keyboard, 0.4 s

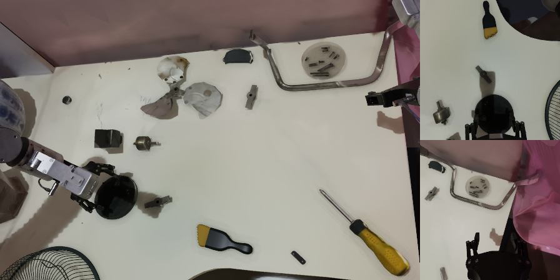R 163 571 316, -13 82 56, 98 0 21, 69. L -438 629 200, 23 97 -10, -42 0 -91, 69. Camera 700, -27 87 40, 96 29 0

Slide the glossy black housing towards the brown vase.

L> d28 f43 s14
